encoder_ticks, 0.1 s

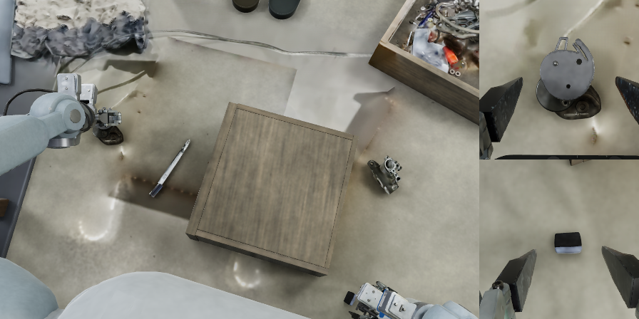R joints -47 21 -51 99 17 -14 -14, 181 -259 39, 8 34 -94, 97 -23 0, 62. L joints 41 -27 33 -79 -102 21 -28, 425 466 67, 33 10 -94, 31 -95 1, 82. Camera 108 6 1182, 27 8 -96, 29 -96 0
1514,2286,1462,3170,2238,1890,1883,62,2510,1741,2420,1154,884,2288,1730,82

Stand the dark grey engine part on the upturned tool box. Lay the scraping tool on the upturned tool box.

1512,2303,1460,3152,2235,1889,1886,61,2506,1724,2424,1180,894,2290,1740,82
